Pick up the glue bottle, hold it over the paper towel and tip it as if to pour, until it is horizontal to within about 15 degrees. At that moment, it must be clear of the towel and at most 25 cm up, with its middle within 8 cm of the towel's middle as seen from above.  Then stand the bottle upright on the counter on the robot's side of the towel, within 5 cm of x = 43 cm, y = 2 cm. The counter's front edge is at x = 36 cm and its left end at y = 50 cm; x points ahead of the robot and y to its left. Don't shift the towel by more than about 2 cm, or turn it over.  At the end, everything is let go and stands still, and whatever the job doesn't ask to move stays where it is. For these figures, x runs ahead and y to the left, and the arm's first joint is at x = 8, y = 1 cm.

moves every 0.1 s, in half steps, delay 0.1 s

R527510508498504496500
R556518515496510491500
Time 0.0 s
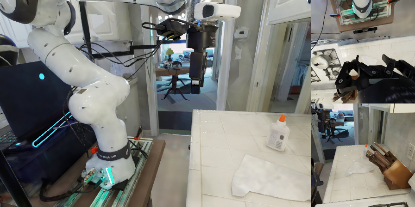C521 R528537356495600493539508592088e415469389

R570522520493512490500
R583530526495514487500
R589532530495516487500
R596532531496518484500
R571524524498514490500
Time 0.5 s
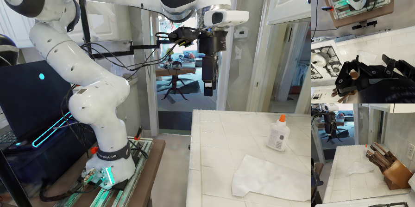C521 R540541359501599488545510589088e421466389

R573522523498516490500
R581520522497516488500
R593520524496518484500
R572516517497514488500
R576518515496516491500
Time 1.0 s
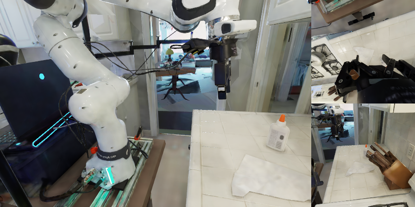C521 R553546364507599485553509584088e430463388

R583518512495516489500
R596522516492518486500
R576518509493514490500
R577520508493514490500
R584520508493516488500
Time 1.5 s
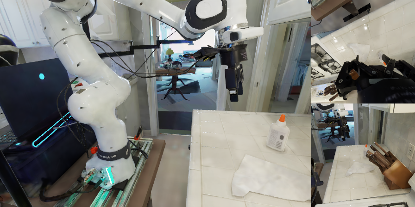C521 R566551368512598482561507579088e440460388

R596520511490518487500
R576516509493514490500
R579520512493512490500
R587520511493514488500
R598522515492516486500
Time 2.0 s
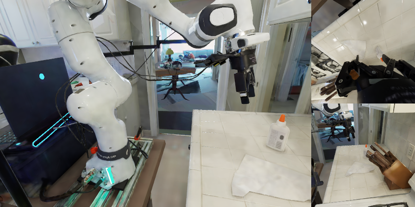C521 R578555371517596477567506574088e451459386

R577518513495512489500
R582522515495514489500
R585520511495514487500
R589520514495514487500
R581520516497512488500
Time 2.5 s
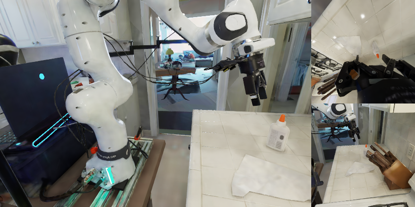C521 R591559374521593470573505568088e463459382

R573518512500512489500
R565514509500510489500
R557510506499508492500
R548506506499506492500
R541504504499506494500
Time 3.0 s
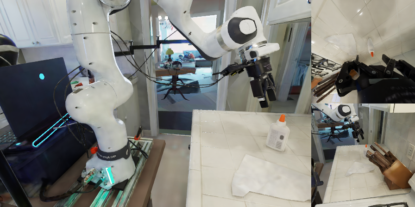C521 R601562377524591467577502563088e474461378

R534504503498506494500
R530504505498506494500
R528504503498506496500
R526504504498504496500
R520500502
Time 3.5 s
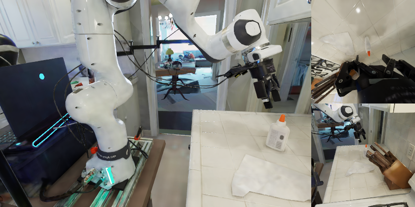C521 R606563378526590466579500561088e479462376

R514498503
R510498502
R507496501
R506496499
R504498500
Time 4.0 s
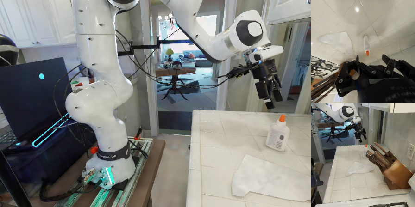C521 R608564378527590466579499561088e480463375

hold
hold
hold
hold
hold
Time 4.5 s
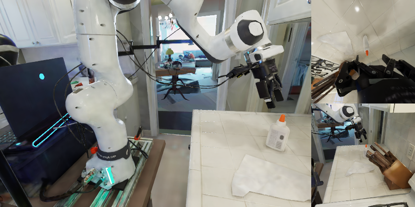C521 R608564378527590465580500560088e481463375

hold
R502526488500498500500
R505554476500494500500
R509572470500492500500
R511584469502490499500
R511584476504490498500
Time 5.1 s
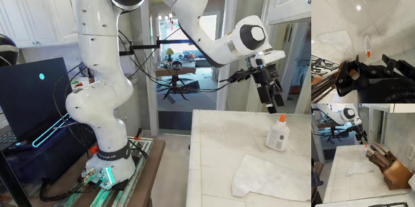C521 R609569375526589464579502562088e484465373

R512574482506490498500
R510560487506492498500
R507548491505492496500
R505530496505494496500
R504524498505494496500
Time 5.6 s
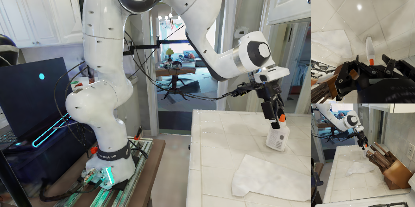C521 R610581372526590465576503565088e491468369

R502520499505496496500
R503520497504496494500
R503522497504498494500
R501524497505498496500
R500526500
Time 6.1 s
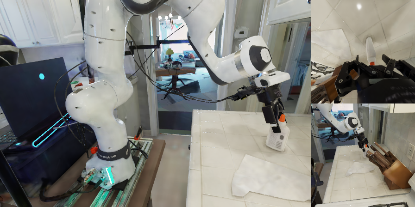C521 R611585371527590465575503566088e493469368

R501520502
R501512502503496497460
R501506502503496497460
R502502504502498495460
R502502504504498494460
